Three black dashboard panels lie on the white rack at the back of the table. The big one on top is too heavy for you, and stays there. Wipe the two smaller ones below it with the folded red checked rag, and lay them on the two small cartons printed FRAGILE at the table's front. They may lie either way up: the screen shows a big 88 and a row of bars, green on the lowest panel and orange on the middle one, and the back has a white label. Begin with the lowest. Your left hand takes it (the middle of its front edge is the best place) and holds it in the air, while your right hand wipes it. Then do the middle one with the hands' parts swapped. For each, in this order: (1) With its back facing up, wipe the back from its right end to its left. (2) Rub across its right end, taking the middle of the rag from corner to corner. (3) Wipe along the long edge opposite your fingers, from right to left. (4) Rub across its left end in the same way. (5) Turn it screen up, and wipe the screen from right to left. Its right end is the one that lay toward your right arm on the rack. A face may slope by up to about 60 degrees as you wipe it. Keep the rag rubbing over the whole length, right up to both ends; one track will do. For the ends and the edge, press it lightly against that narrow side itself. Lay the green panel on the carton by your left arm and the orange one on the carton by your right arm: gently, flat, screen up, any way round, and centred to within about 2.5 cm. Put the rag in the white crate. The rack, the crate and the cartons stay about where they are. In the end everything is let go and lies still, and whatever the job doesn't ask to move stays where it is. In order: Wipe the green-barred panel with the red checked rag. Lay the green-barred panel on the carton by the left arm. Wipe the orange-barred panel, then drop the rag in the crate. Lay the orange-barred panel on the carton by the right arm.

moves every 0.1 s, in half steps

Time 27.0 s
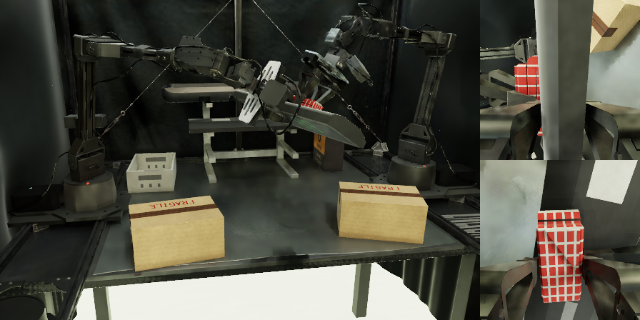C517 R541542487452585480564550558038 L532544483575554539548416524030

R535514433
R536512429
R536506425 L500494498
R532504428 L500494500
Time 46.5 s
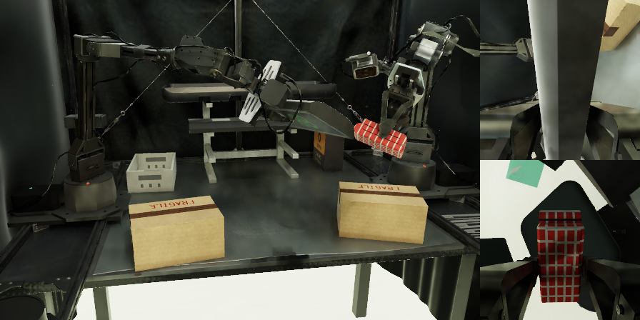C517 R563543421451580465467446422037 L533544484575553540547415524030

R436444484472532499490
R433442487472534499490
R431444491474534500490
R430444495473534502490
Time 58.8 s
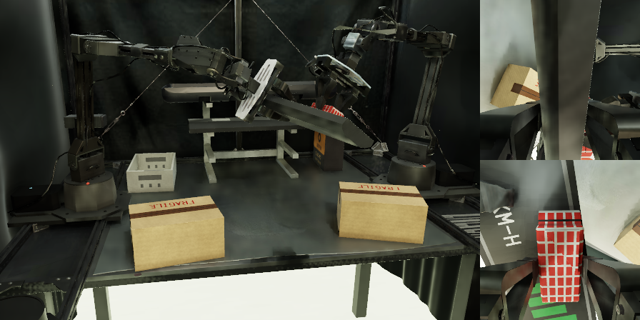C517 R549543474456586473421449465037 L533543484574555539451583475030

R457502568
R451510567
R449508563
R449504567
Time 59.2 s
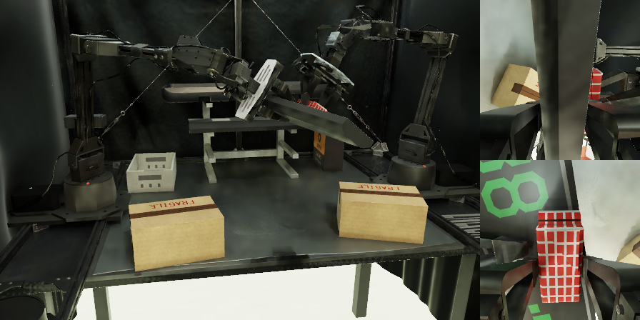C517 R541542486456586473422449465037 L533543484574556539451583474030

R448502569
R455500568
R454498570
R450498571
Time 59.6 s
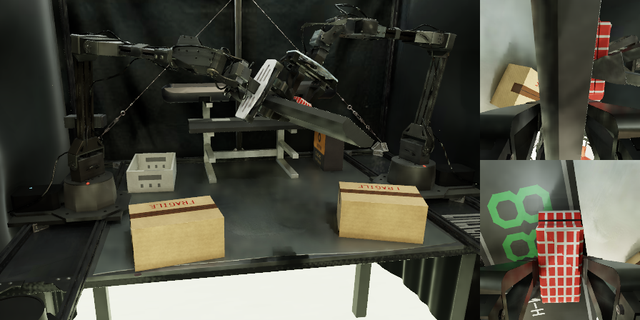C517 R533541496457586473421450464038 L533543484574555539451583474030

R451496565
R442492568
R443492562
R449488555
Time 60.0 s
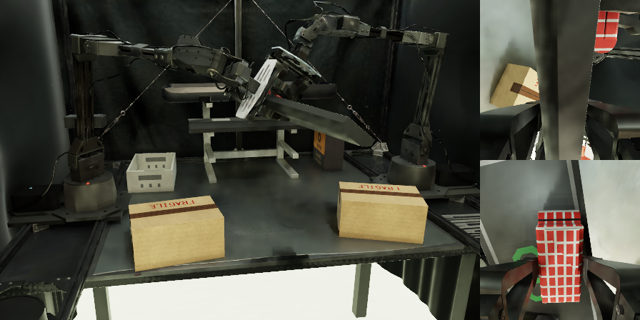C517 R525539506457586474421450465037 L533543484574555539451583474030

R446488556
R444488558
R447490552
R447490554
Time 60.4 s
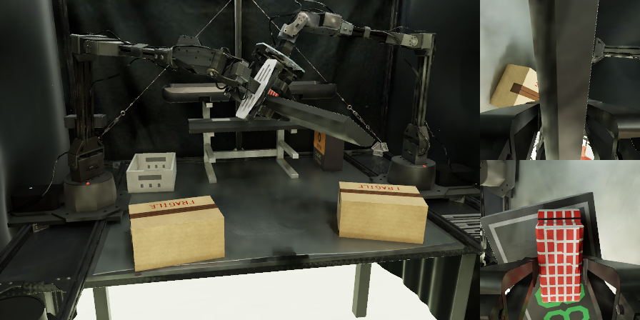C517 R514537517457586474420450466037 L533543484574555539451583475030

R444488556
R461490540
R473494530
R476494522
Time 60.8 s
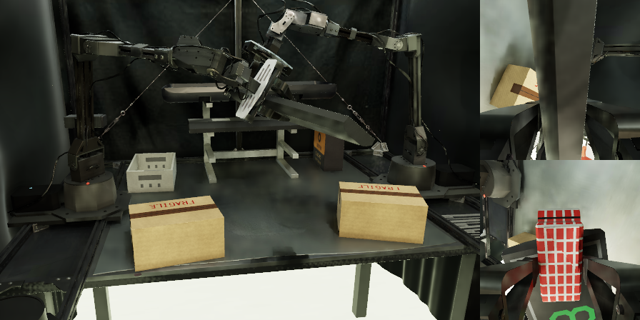C517 R508536524457587474420450466037 L533543484574555539451583475030

R499462528
R523432534
R537436532
R537460522
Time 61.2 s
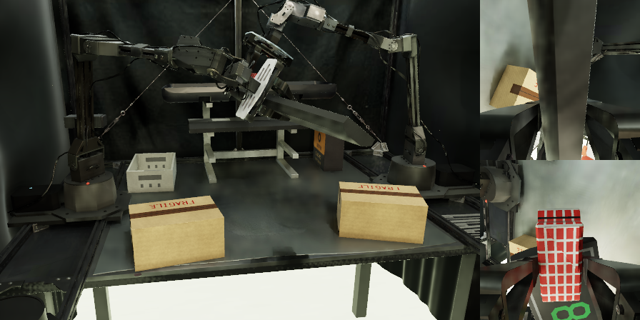C517 R510530530458587475419452466037 L533543484574555539451584476030

R536470514
R533474509
R531482507
R527486506
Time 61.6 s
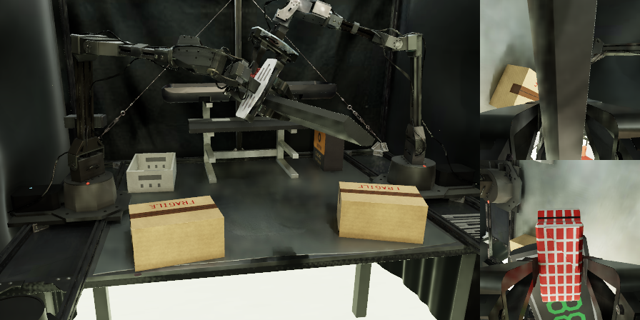C517 R513527532457587475420451466037 L533543484574555539451584475030

R526488504
R524490504
R524488504
R522490504
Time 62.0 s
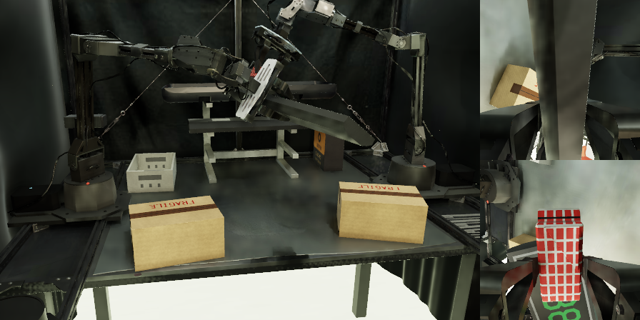C517 R516526534457587475420451466037 L533543484574555539451584475030

R518490501
R512496498
R511496494
R509496493
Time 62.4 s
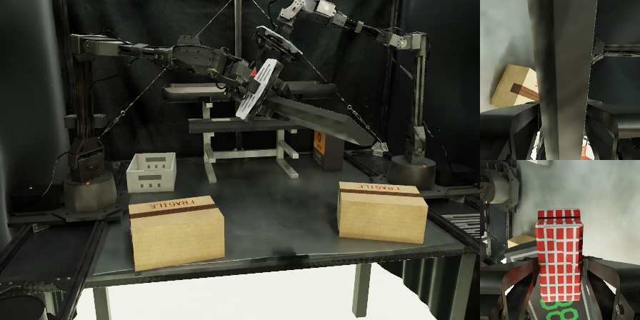C517 R516526534458587475420451466037 L533543484574555539451584475030

R500500500500500500490
hold
hold
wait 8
R502500498 L490502496501504506490
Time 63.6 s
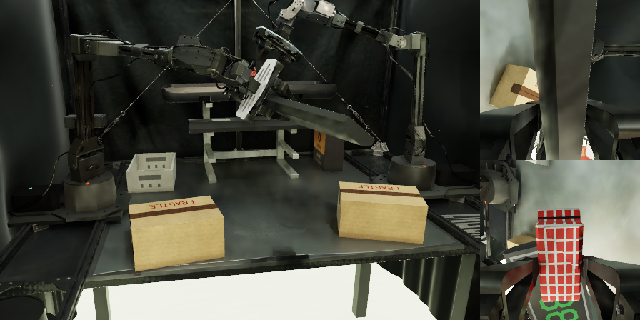C517 R516527534458587475419451466037 L533543484574555539451583475030

R505504495500502498490 L484508489502510511490
R507510493501504494490 L474508486504516515490
R510514489501506492490 L463508480505522517490
R515520484502506490490 L454514474505528521490
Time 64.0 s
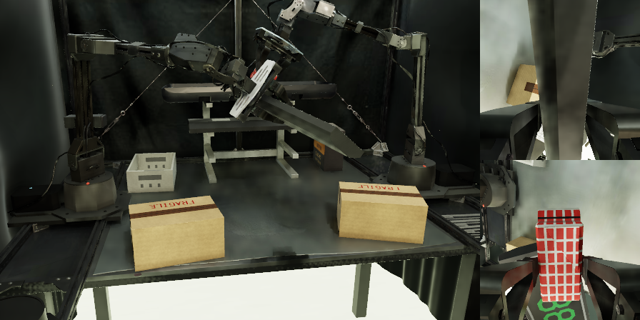C517 R516527535458588476418453469037 L530545482572560535442580481030

R515524480502506490490 L447518467504532523490
R518526479502506488490 L441522462502534525490
R520528479502506488490 L436524459502538525490
R520534477502506486490 L432526457498540524490
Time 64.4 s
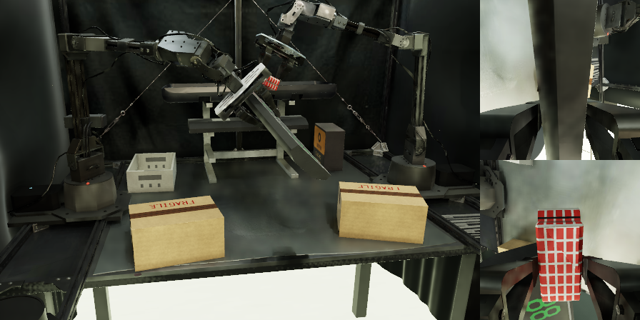C517 R519532532464591479413459473037 L520548476568571521428569500030

R520536475502508486490 L430526458496540524490
R521538473504508486490 L430526458494542523490
R518542475504508486490 L428526458493542521490
R519546473505508485490 L429524460491542519490
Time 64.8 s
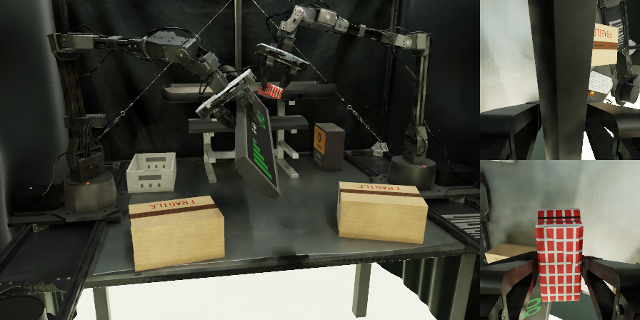C517 R521537529469593481409465477037 L510551470562579505422560517030

R516550474505510485490 L431526463489540518490
R515552472505510485490 L432522467487540516490
R513556472505510485490 L434524467485540516490
R513564472505508483490 L436522467484540514490
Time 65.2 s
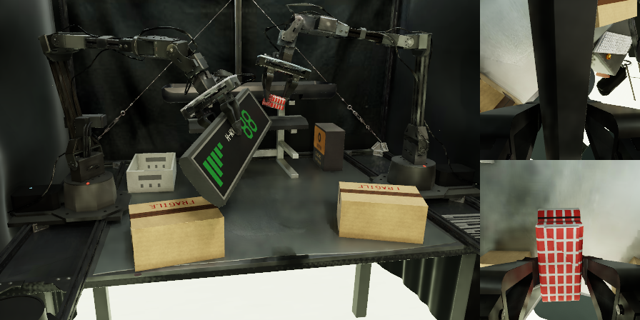C517 R523545524476596485405474484037 L497554462552584483425554539030

R509572471507508483490 L438524468484540512490
R509578471507508481490 L438522468482540509490
R509578471507508481490 L441522466480540509490
R509580471507510483490 L443522466479540507490
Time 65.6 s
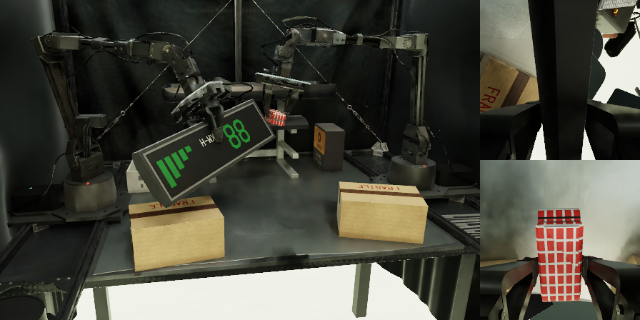C517 R524556520484598489402482489037 L487557457541584464437555555030

R508582473507510483490 L447522467477540504490
R508582473507508483490 L449524465475538504490
R510584475509506483490 L451524466473536504490
R510586473508506485490 L451526466473536502490
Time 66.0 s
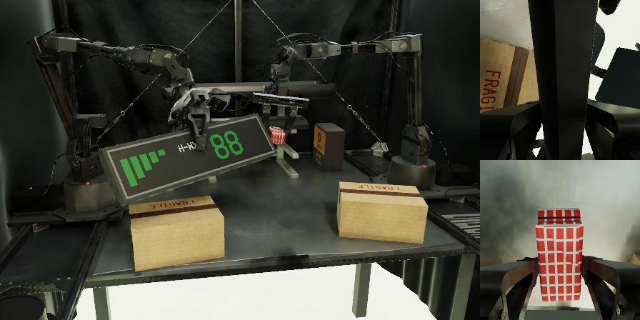C517 R525568516491599493401490495037 L478560452530578446454562564030

R512588476508506485490 L453526466472536499490
R512588478506506487490 L457526467470534497490
R511588482506506487490 L459528467468532497490
R511590484506504489490 L466532470470528497490
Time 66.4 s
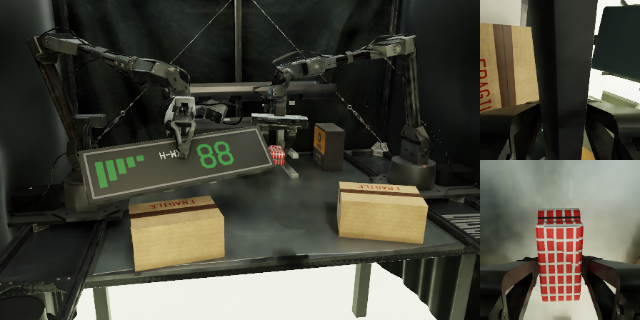C517 R525581512496600496400496499037 L470564447519568430475573564030

R513590484506504489490 L470540473472526498490
R514590486506504491490 L474546475474520500490
R514588488506502491490 L477550478475516502490
R513584494505500493490 L488554486483506505490
